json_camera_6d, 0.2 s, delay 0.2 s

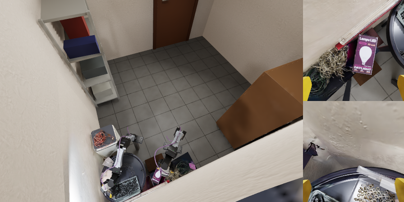R -403 829 1277, -49 86 12, -74 -48 46, 93. L 118 594 1207, -11 85 51, -97 -21 14, 93. Camera 1635, 0 -53 -85
{"right": {"position": [-0.403, 0.829, 1.277], "rotation": [-0.455, -0.141, -0.879, -0.743, -0.484, 0.463], "gripper": 0.093}, "left": {"position": [0.118, 0.594, 1.207], "rotation": [-0.224, 0.479, -0.849, -0.968, -0.211, 0.137], "gripper": 0.093}}

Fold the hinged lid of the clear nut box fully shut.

{"right": {"position": [-0.387, 0.833, 1.307], "rotation": [-0.542, -0.110, -0.833, -0.696, -0.497, 0.518], "gripper": 0.093}, "left": {"position": [0.118, 0.594, 1.207], "rotation": [-0.225, 0.478, -0.849, -0.968, -0.211, 0.137], "gripper": 0.093}}
